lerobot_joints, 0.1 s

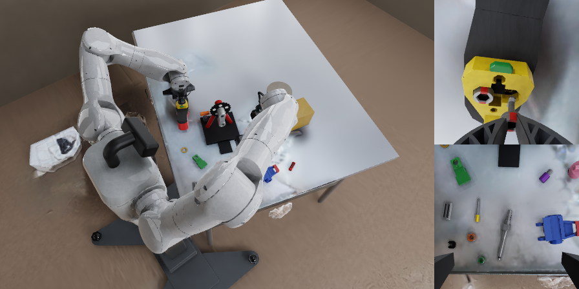R joints 64 -70 -65 -93 90 38 65, 391 -122 334, -5 21 -98, 94 -32 -12, 89. L joints -41 -29 64 -109 -1 20 -66, 377 398 107, 7 32 -95, -93 35 5, 17. Camera -6 -449 1199, 30 41 -86, 81 -59 0
{"right_j1.pos": 64.4, "right_j2.pos": -70.1, "right_j3.pos": -65.5, "right_j4.pos": -93.4, "right_j5.pos": 89.9, "right_j6.pos": 37.8, "right_j7.pos": 64.7, "right_grip.pos": 99, "left_j1.pos": -41.1, "left_j2.pos": -29.4, "left_j3.pos": 64.0, "left_j4.pos": -108.5, "left_j5.pos": -0.6, "left_j6.pos": 19.8, "left_j7.pos": -65.5, "left_grip.pos": 19}

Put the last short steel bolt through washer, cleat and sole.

{"right_j1.pos": 64.4, "right_j2.pos": -70.1, "right_j3.pos": -65.5, "right_j4.pos": -93.4, "right_j5.pos": 89.9, "right_j6.pos": 37.8, "right_j7.pos": 64.7, "right_grip.pos": 99, "left_j1.pos": -40.6, "left_j2.pos": -29.5, "left_j3.pos": 63.9, "left_j4.pos": -108.4, "left_j5.pos": -0.7, "left_j6.pos": 19.8, "left_j7.pos": -65.1, "left_grip.pos": 0}
